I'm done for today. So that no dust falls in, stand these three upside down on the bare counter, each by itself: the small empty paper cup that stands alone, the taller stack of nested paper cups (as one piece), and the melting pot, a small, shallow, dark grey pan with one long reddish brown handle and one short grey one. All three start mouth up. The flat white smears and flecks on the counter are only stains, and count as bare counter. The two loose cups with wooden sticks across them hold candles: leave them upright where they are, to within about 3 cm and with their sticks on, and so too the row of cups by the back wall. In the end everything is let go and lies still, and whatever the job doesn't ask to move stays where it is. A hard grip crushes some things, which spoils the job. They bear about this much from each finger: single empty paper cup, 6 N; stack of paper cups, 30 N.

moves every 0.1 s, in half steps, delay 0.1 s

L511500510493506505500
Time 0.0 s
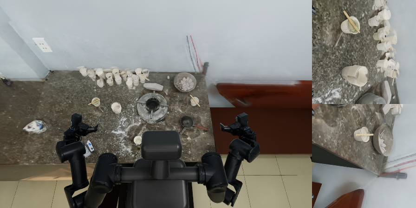C563 R611782363471558576593498536107e584776258 L396783364531557576592501461107e408770251

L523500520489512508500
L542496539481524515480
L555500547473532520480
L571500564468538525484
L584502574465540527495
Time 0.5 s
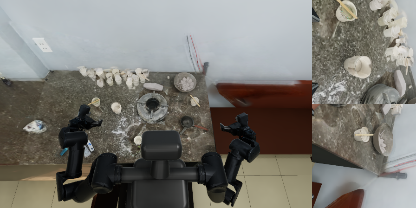C563 R611782363471558576593498536107e584776258 L405784371536573559584503446089e395763264

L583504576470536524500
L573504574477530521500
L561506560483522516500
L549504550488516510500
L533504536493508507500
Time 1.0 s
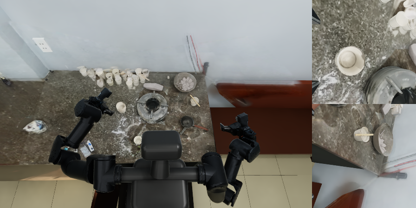C563 R611782363471558576593498536107e584776258 L423787387534589531567501426087e386747297

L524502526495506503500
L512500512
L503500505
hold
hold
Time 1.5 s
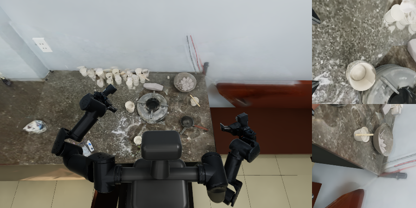C563 R611782363471558576593498536107e584776258 L427787391533590527564500423087e388745305

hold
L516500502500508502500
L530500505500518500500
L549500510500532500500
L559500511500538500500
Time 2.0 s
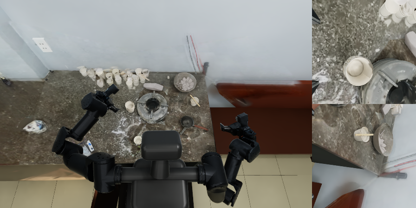C563 R611782363471558576593498536107e584776258 L431787392535591524556500417087e389744306

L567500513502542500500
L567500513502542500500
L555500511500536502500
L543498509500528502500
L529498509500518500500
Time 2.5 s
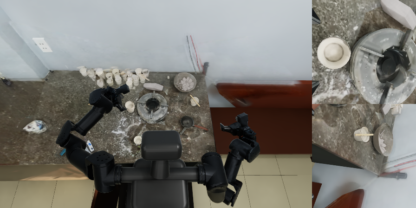C563 R611782363471558576593498536107e584776258 L446787394541591511525500403087e392742313

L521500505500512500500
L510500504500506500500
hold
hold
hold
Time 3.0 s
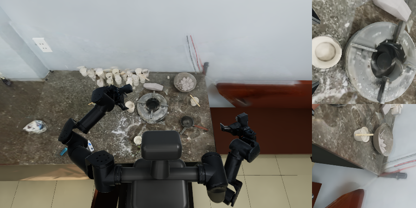C563 R611782363471558576593498536107e584776258 L450787395542591508518500402087e395742316

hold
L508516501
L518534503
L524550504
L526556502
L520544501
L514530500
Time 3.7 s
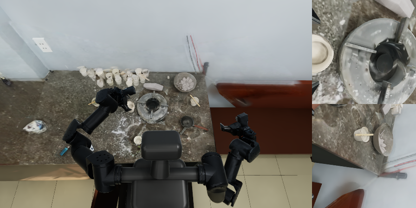C563 R611782363471558576593498536107e584776258 L455796396542591508517500402087e398746317

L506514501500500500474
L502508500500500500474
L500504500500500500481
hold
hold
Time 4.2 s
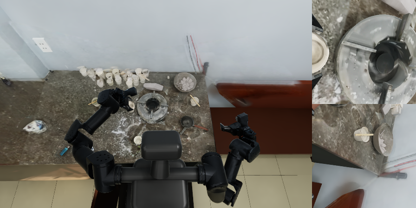C563 R611782363471558576593498536107e584776258 L456798396542590507517500401064e399747317

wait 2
L500504500500500500507
L500502498
L498502498
R500480500 L498482498
R498460500 L498460498
R493428503504496501500 L500422502
R488408502506494503500 L499394504500498498500
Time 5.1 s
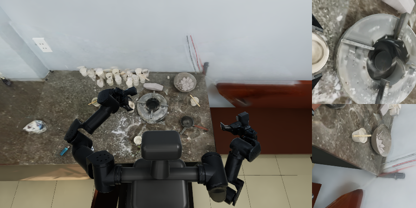C563 R610777363470558576593499537107e586776259 L456794395542591506517498402064e399746318

R465392505511486508500 L500370500496492489500
R443386505517478511500 L501358496493488483500
R414406507522468518492 L504368486485478469500
R394428508527460524492e480512527 L508382477478472460500
R382462506528456529489e451524513 L507420471473468455500e493502493
